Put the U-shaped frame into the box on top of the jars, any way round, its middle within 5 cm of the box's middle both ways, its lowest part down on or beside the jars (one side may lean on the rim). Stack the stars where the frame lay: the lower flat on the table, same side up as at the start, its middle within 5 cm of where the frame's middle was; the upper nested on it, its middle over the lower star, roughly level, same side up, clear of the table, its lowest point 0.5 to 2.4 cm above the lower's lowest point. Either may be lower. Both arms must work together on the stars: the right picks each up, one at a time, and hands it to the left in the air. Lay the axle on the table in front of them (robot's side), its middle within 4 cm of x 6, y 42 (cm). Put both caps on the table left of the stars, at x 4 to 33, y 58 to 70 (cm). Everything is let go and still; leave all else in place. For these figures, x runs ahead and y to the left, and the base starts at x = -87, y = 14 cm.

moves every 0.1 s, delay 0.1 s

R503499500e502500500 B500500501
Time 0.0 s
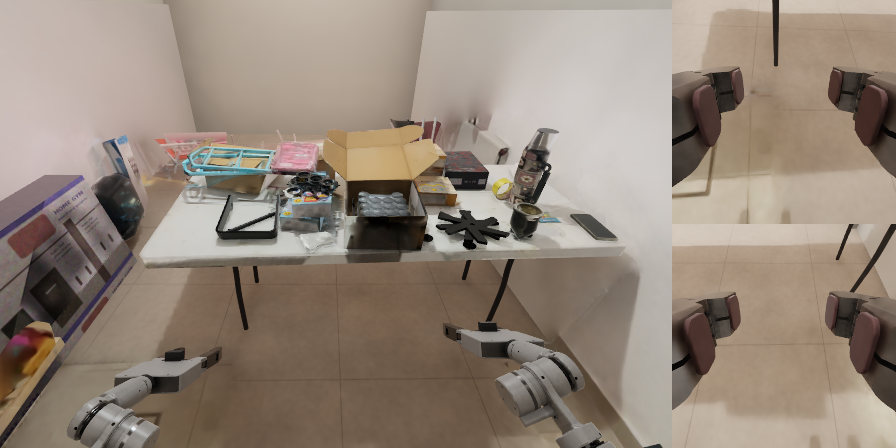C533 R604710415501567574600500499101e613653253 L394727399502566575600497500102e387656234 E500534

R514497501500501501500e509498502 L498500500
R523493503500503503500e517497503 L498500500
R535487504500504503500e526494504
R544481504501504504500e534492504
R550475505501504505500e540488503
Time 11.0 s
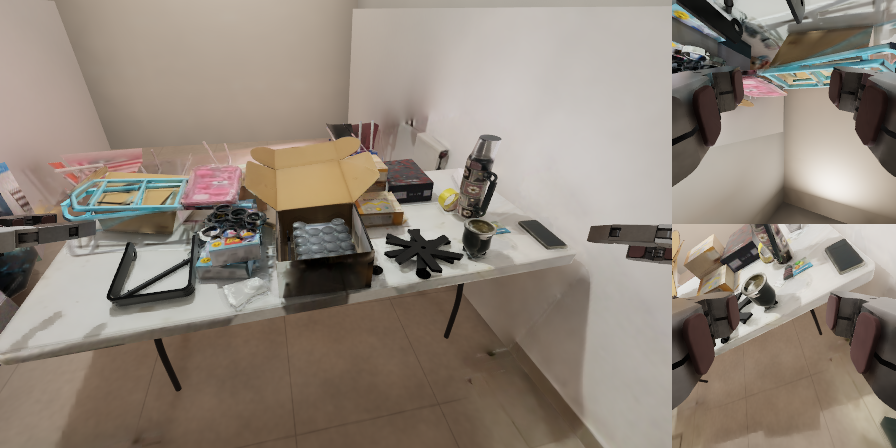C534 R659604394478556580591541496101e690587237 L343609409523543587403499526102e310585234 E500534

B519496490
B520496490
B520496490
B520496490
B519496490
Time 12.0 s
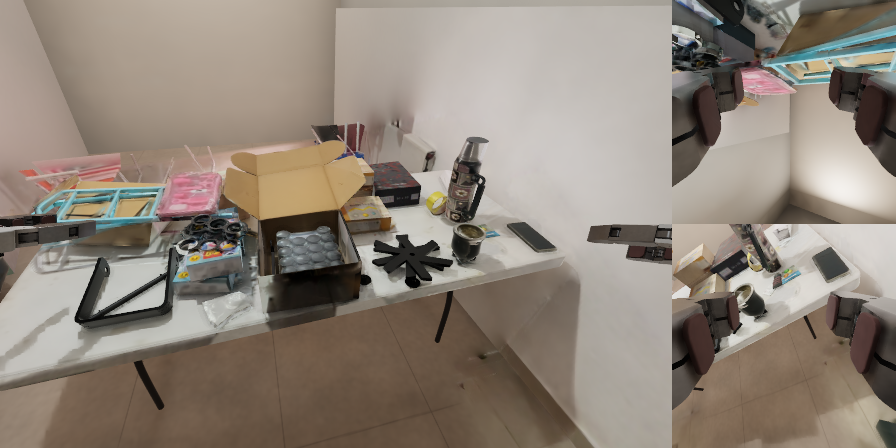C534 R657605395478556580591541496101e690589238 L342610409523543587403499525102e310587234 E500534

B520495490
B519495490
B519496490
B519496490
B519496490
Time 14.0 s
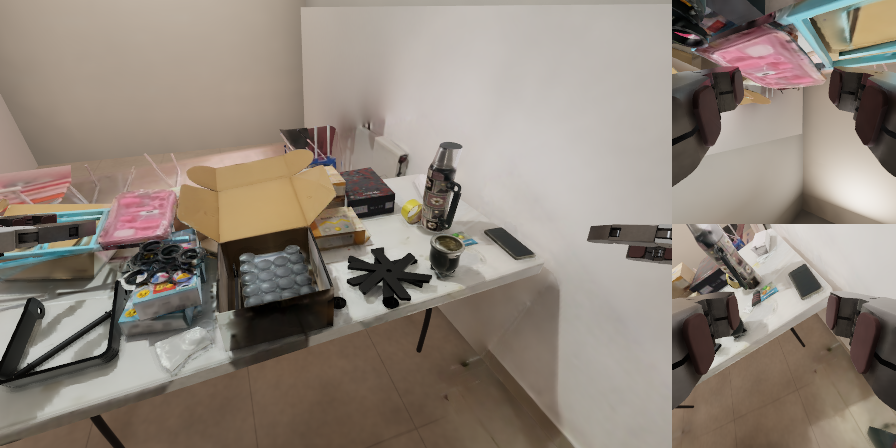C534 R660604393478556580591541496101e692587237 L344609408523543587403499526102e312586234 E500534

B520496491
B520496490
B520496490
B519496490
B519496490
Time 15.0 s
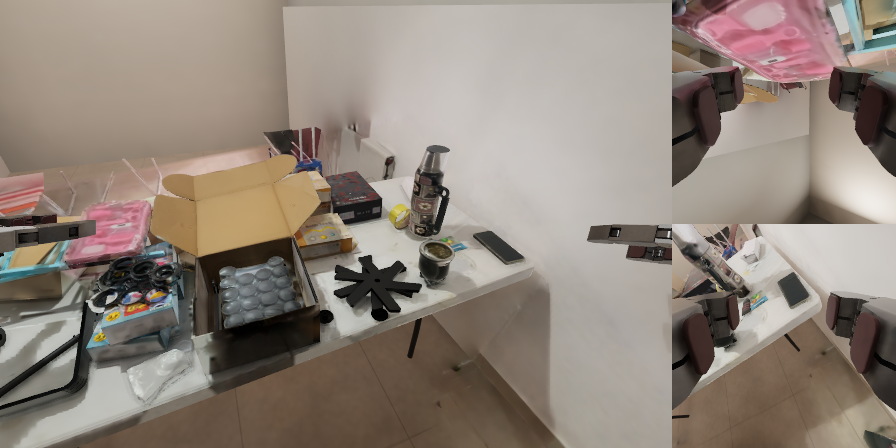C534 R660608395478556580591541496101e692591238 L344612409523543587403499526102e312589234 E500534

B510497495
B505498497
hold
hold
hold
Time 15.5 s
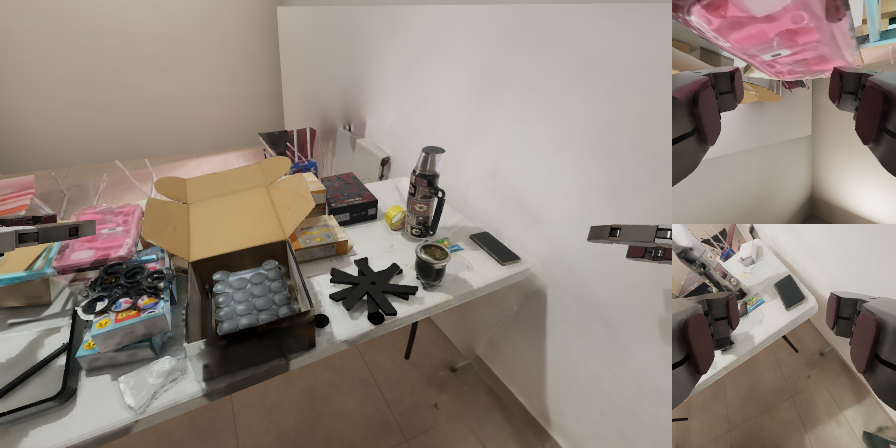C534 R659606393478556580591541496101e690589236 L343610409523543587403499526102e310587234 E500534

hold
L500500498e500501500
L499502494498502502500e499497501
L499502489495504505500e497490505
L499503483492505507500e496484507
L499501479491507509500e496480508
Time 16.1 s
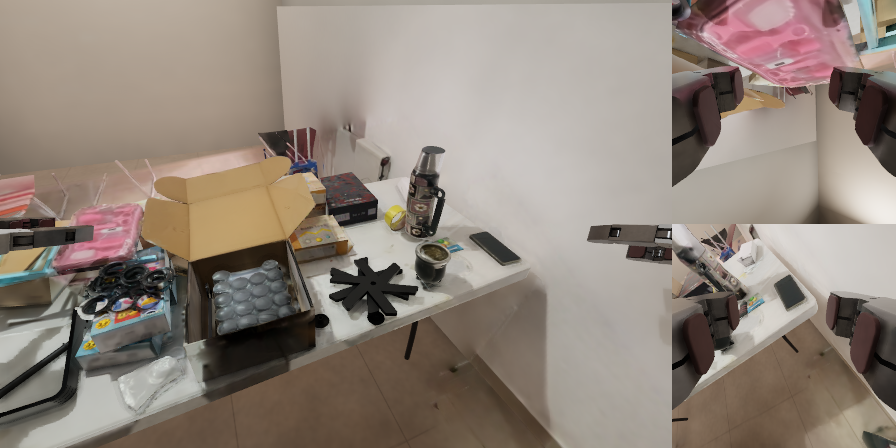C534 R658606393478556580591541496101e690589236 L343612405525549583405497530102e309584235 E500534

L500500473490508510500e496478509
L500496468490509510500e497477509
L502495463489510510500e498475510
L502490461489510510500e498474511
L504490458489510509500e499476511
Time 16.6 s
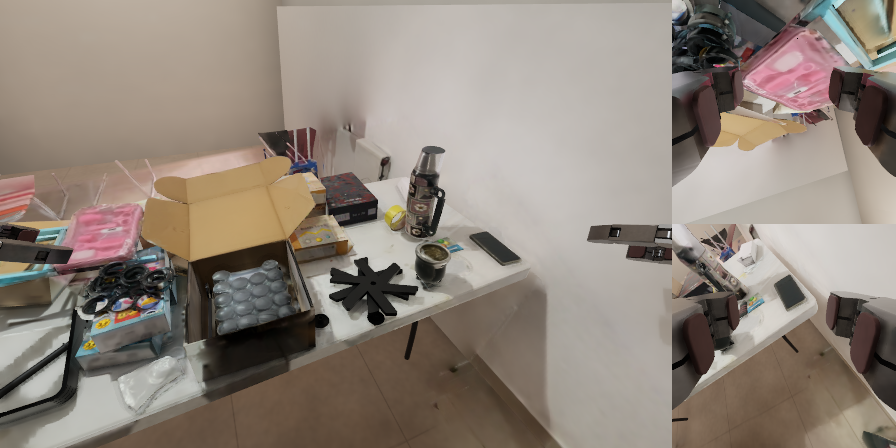C534 R659606393478556580591541496101e690589236 L343611387526569567413488547102e308572240 E500534

L505489460490510508500e500479510
L505489464492509507500e501482509
L505490467493507505500e501486507
L504491475495506504500e501489506
L502495486497503503500e501493504
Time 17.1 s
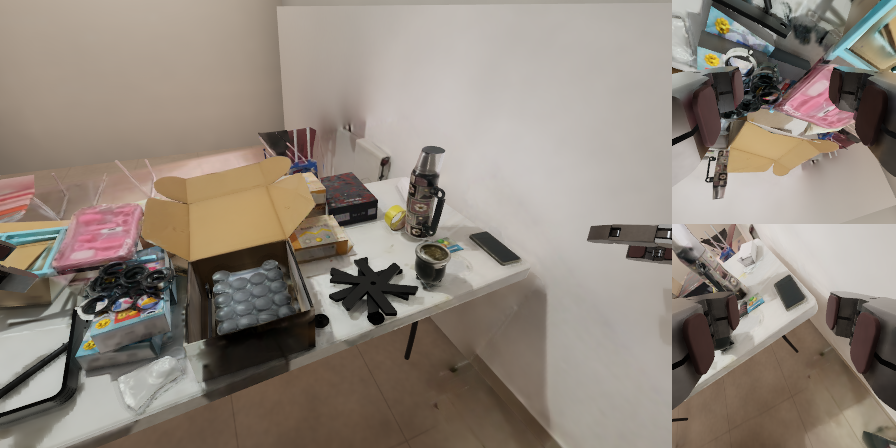C534 R658606393478556580591541496101e690589236 L345607366526583549423487563102e307562245 E500534

L500498496e500498501
hold
hold
hold
hold
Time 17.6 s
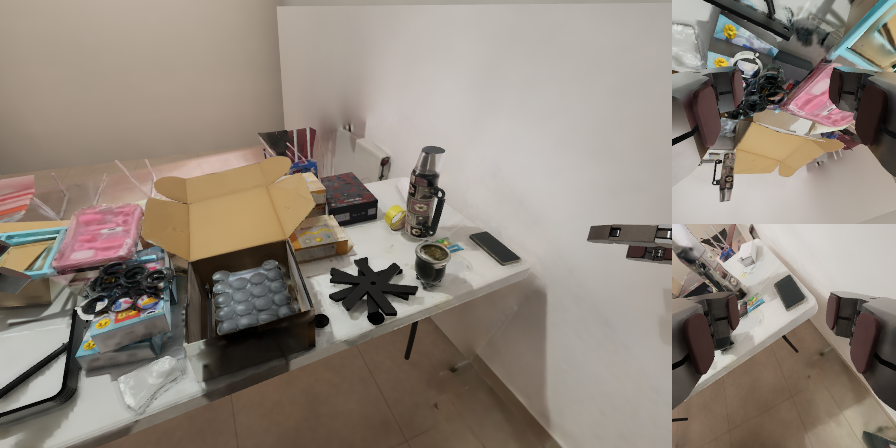C534 R658606393478556580591541496101e690589236 L346605365526584548425486565102e308560247 E500534

L509529476492507507500e501497504
L519586417475523522500e502489514
L511610371463534532500e505486523
L503561418477520519500e503492516
L497529452487512510500e502496511
L496516471492507506500e501498506
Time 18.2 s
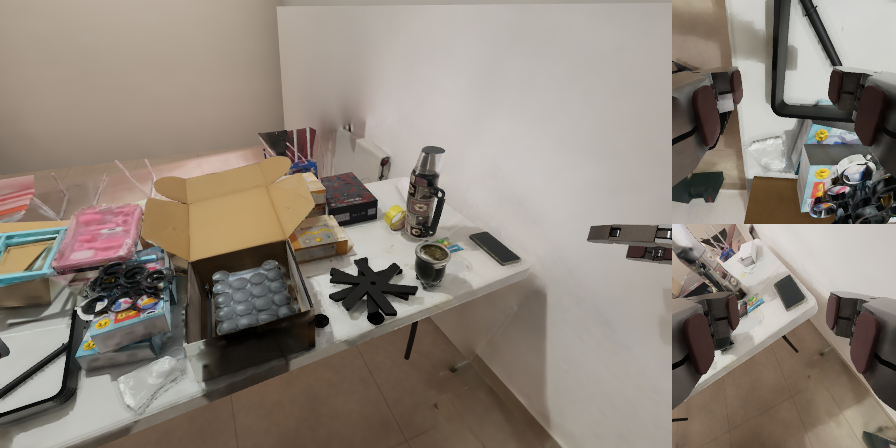C534 R659606393479556580591541496101e690589236 L350638326503600505457497590102e309556253 E500534

L499505491497502502500
hold
hold
hold
L498500503e500501500
L494500508500501500500e501501502
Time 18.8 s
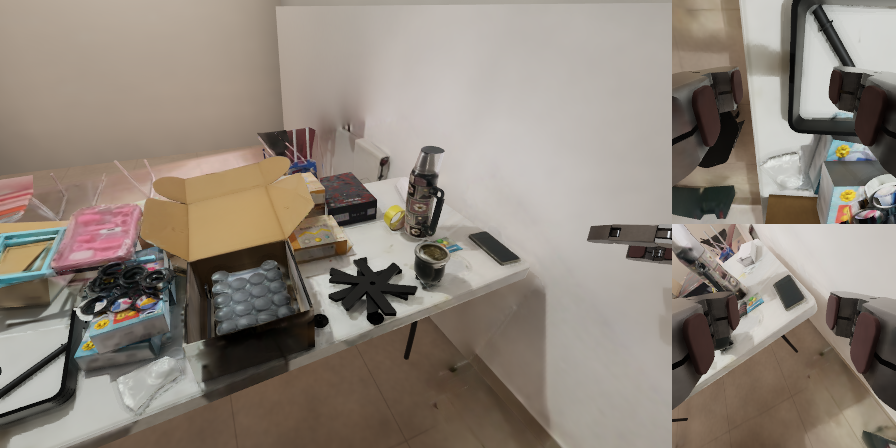C534 R658606393478556580591541496101e690589236 L349641320499600499460500592102e309556254 E500534

L493500509e501500502
L497501504e500500500
hold
hold
hold
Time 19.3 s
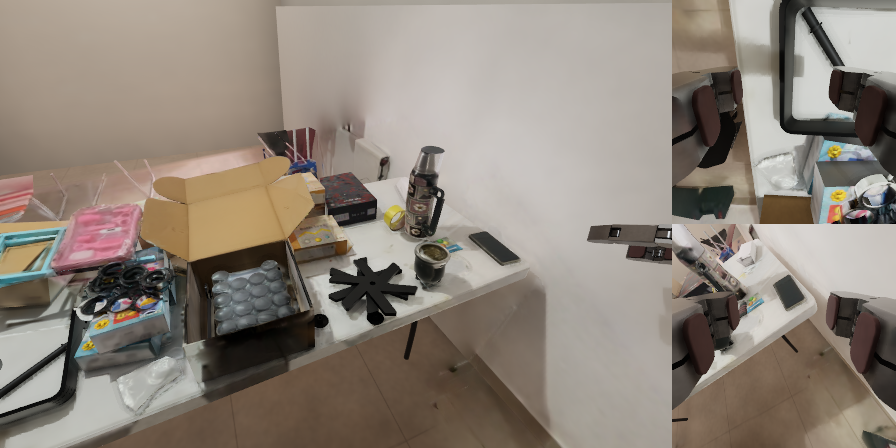C534 R658606393478556580591541496101e690589236 L347641323499600500461500592102e310555255 E500534

hold
L500501499500501500500e500501498
L501501499e500501499
L502501500e500501499
Le500501499
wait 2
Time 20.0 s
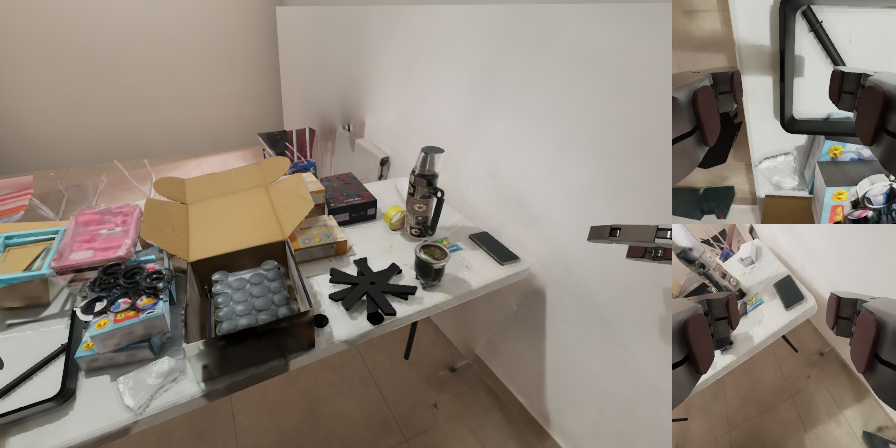C534 R658606393478556580591541496101e690589236 L347642323499600500461500592102e310556255 E500534

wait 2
Le500501499
L501501499e500501499
Le500501499
Le500501499
hold
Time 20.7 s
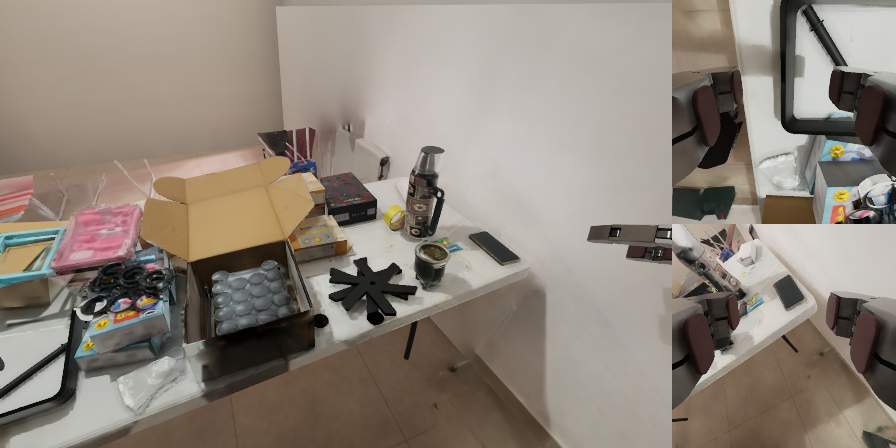C534 R658606393478556580591541496101e690589236 L348642323499600500462500592102e310556255 E500534

hold
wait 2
Le500501499
Le500501499
L499500500e500501498
Le500501498
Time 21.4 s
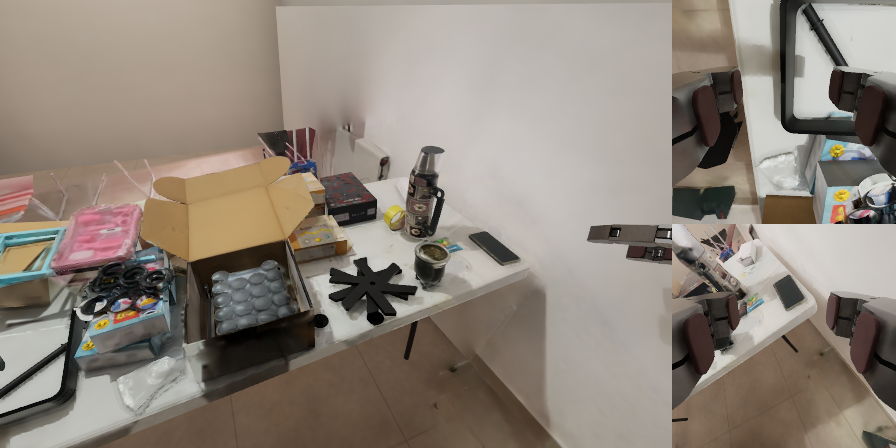C534 R658606393478556580591541496101e690589236 L348642323500600500462500592102e309557255 E500534

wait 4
L500521501e499507496
L499560501e497519490
L500566496e497520488
L500534492e498510493
L500507496
hold
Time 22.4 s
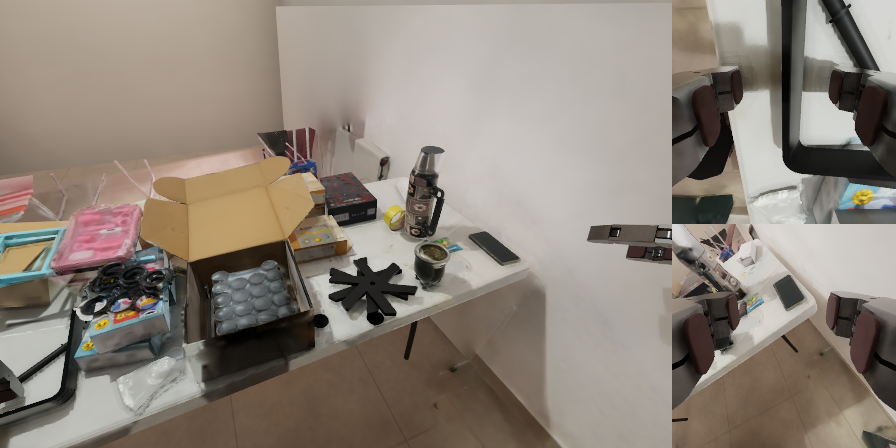C534 R658606393478556580591541496101e690589236 L347662321499600499462501592102e309562252 E500534

hold
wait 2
L500500500500500500460
L500500500500500500460
L500500500500500500460
L500500500500500500460
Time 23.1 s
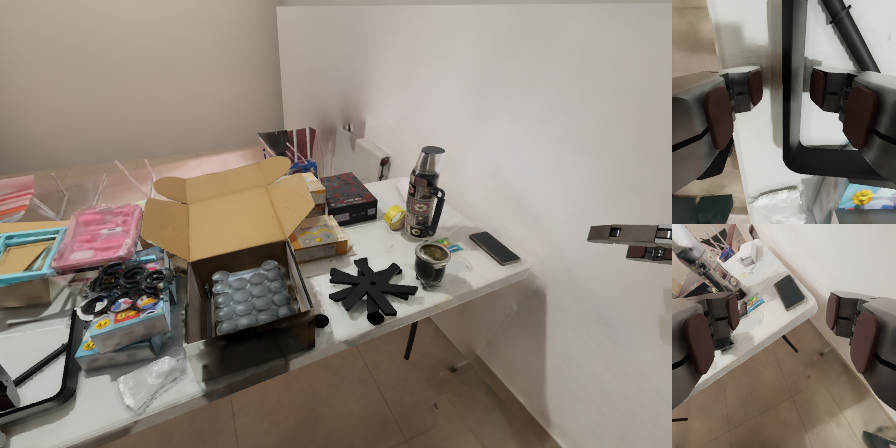C534 R658606393478556580591541496101e690589236 L347662322499600499462501592047e309562252 E500534

L500500500500500500484
L500500500500500500492
hold
hold
L500501500500500500505
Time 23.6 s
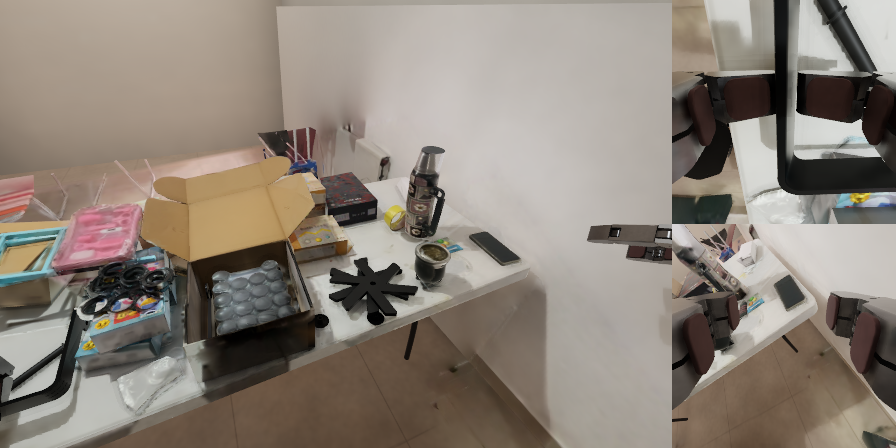C534 R658606393478556580591541496101e690589236 L347662322499600500462500592004e309562252 E500534

hold
L500500500500500500507
L500500500500500500506
hold
hold
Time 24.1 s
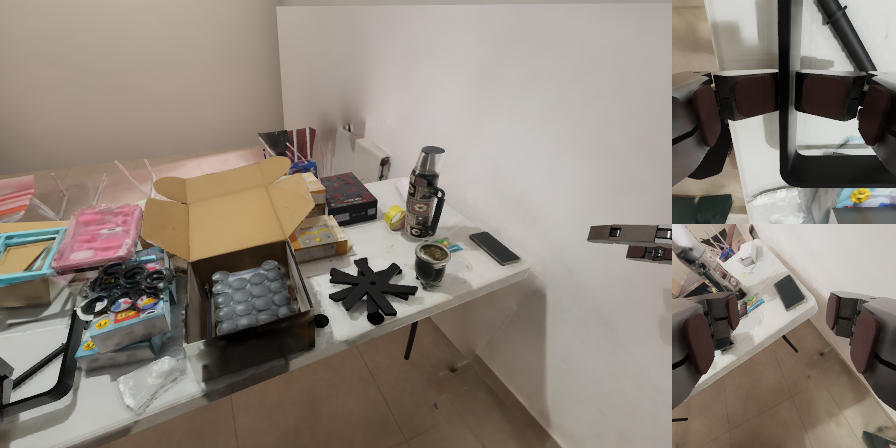C534 R658606393478556580591541496101e690589236 L347662322499600500462500592004e309562252 E500534

hold
hold
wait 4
L503491491e499502494
L507473472e497506483
L507463459e497510475
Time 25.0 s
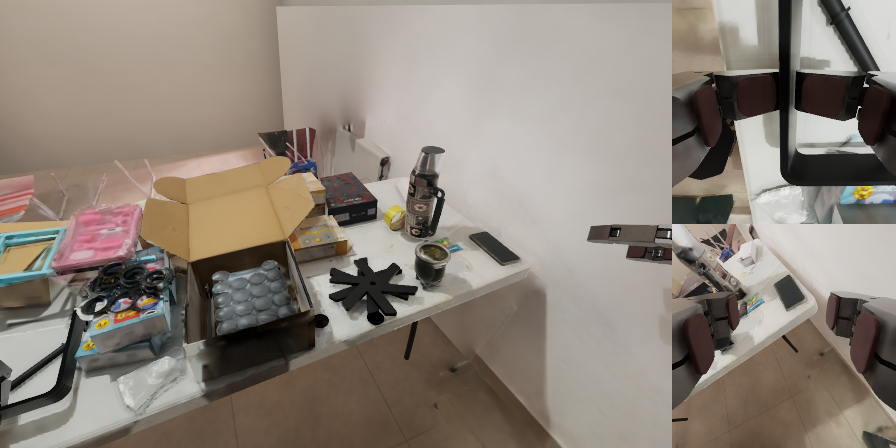C534 R659606393479556580591541496101e690589236 L349659319499600499462500593004e308563251 E500534

L504472468e498509480
L501488488e499505490
L500498498
L500500500
hold
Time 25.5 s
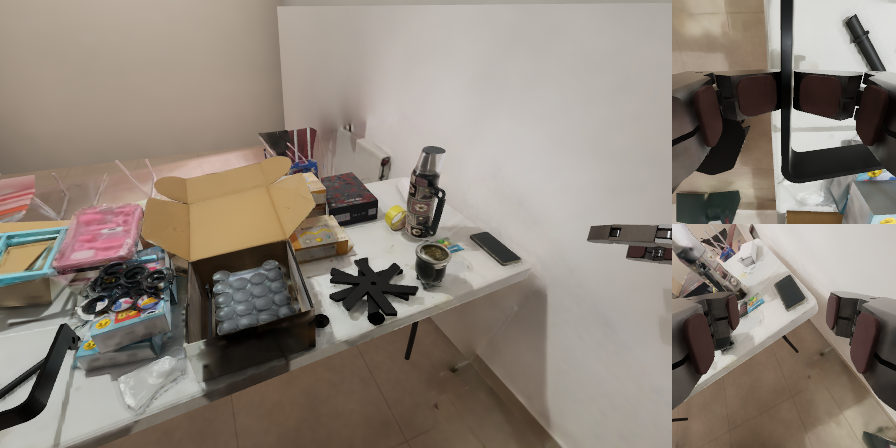C534 R658606393478556580591541496101e690589236 L350649309499600500462500593004e308565245 E500534

hold
L499495502e500499502
L495480507e501492509
L491461512e502483516
L489443514e504474522
L489431512e506467522
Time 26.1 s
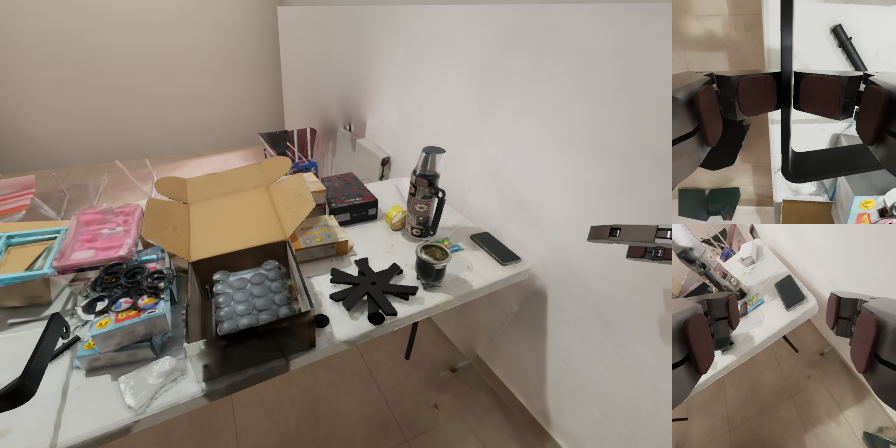C534 R659606393478556580591541496101e690589236 L347638311500600499461501592004e308561248 E500534

L490427506e507462518
L492430502e508462511
L494443497e507468506
L498465497e505481502
L500487499e502493500
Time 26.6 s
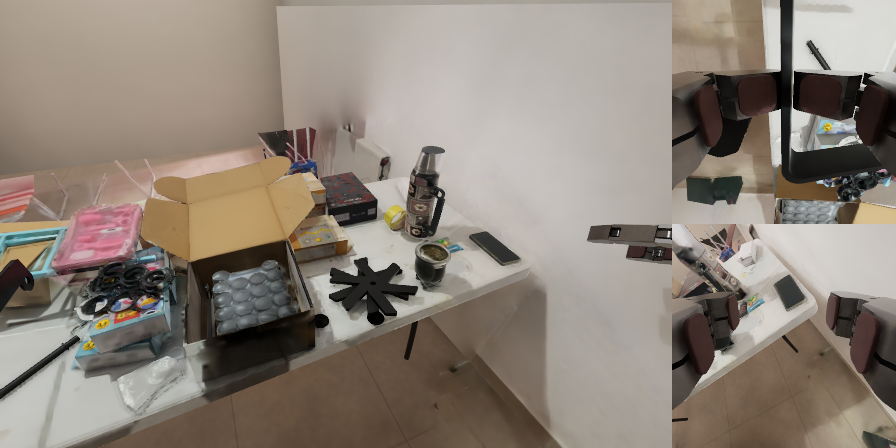C534 R658606393478556580591541496101e690589236 L343605312500600500462500592004e311544255 E500534

L500497501
hold
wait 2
L501499501500501500500e500499500
L504498504500504500500e502496503
L509496509500508499500e504492507
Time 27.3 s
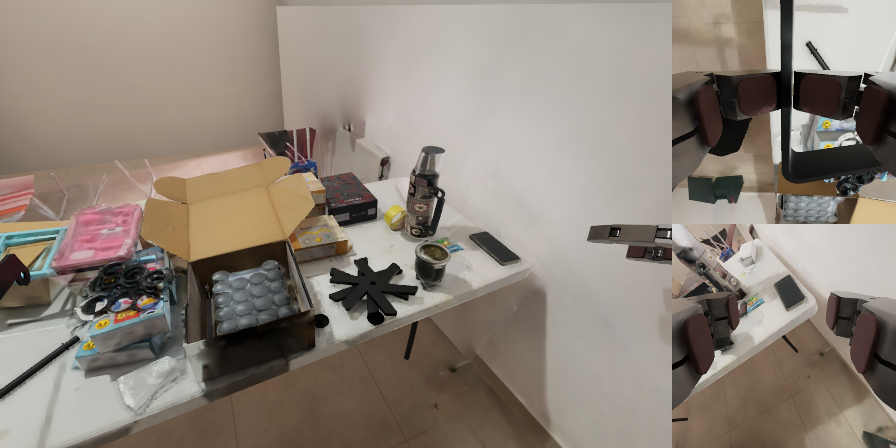C534 R658606393478556580591541496101e690589236 L344602312500600500463500593004e312541256 E500534

L513494513499512499500e507487511
L517493517499515499500e510482515
L521492521499517498500e512480518
L525492524499519498500e515477521
L529492528499521498500e519476524
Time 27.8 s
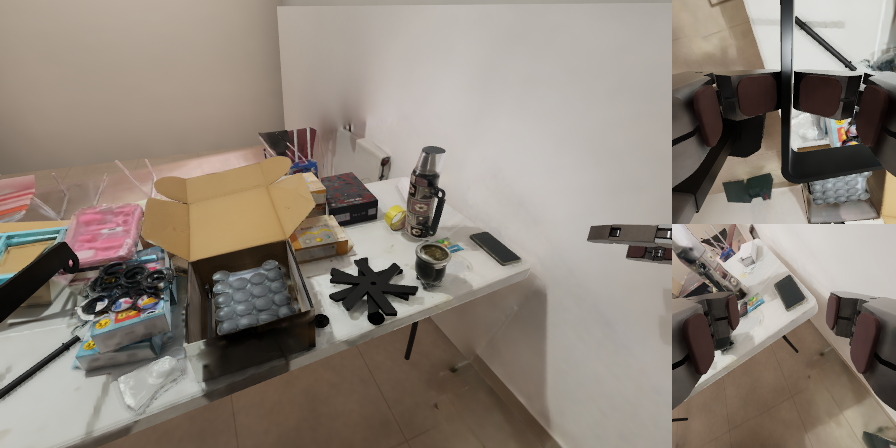C534 R658606393478556580591541496101e690589236 L353598321502600499490501600004e317533263 E500534

L532492531499523498500e522475527
L535494533500523497500e525477528
L539495536501524497500e527478528
L541497537502525498500e531479530
L542499538502525498500e533482530
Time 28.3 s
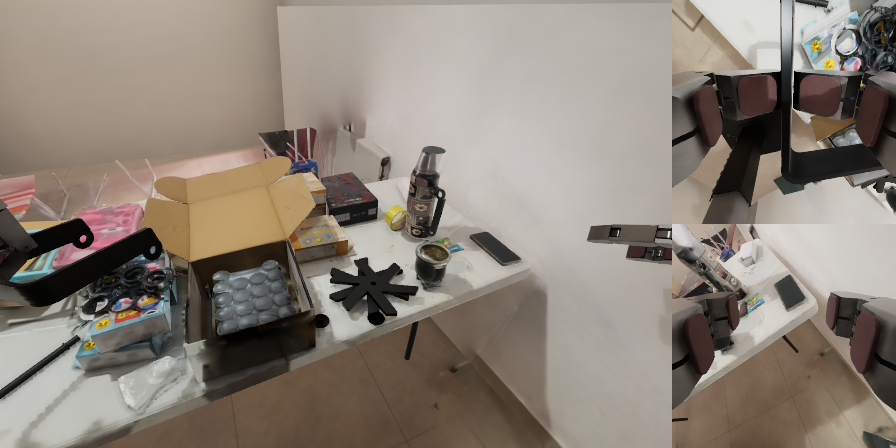C534 R659606393478556580591541496101e690589236 L372595339507600498535500593004e329521277 E500534

L544500539503525498500e536484531
L545502538504524498500e535487528
L545503537504523499500e537489527
L543505536504522499500e537492526
L542506533504521499500e535495523
